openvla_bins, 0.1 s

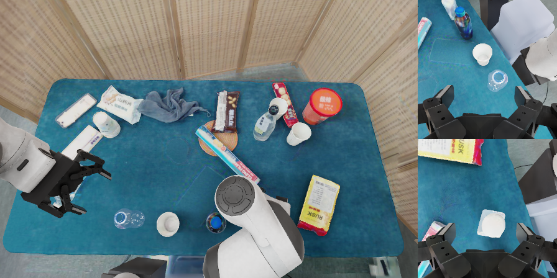R 143 227 659, 31 41 86, -28 90 -33, 85. L -273 131 543, 42 55 72, -51 80 -31, 85. Camera 849, 1 -36 -93

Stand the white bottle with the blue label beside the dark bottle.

135 118 119 128 128 128 255 128 128 128 128 128 128 255
